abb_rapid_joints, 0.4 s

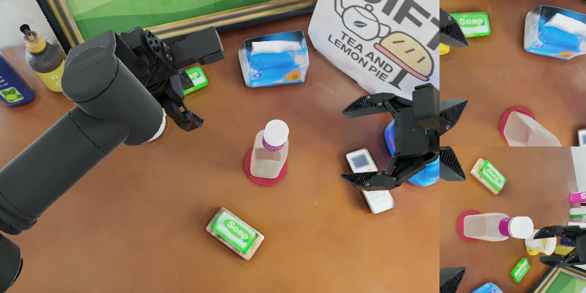R joints -32 -81 55 -113 -44 7 43, 388 -190 179, 14 75 -65, 98 -17 0, 108. L joints -50 24 -58 -94 -16 64 -72, 502 51 115, 9 -35 -93, -98 -21 -1, 74. Camera 158 19 878, 32 -2 -95, -6 -100 0
T_ROB_R: MoveAbsJ [-32.1,-81.3,55.0,-113.4,-43.7,7.4,42.8], vmax, fine, tool0;
T_ROB_R: g_MoveTo 108.0;
T_ROB_L: MoveAbsJ [-50.0,24.1,-57.5,-94.4,-16.3,64.4,-72.0], vmax, fine, tool0;
T_ROB_L: g_MoveTo 73.7;

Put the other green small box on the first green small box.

T_ROB_R: g_MoveTo 107.6;
T_ROB_L: MoveAbsJ [-50.2,11.4,-44.8,-70.4,-15.2,65.8,-57.8], vmax, fine, tool0;
T_ROB_L: g_MoveTo 76.5;
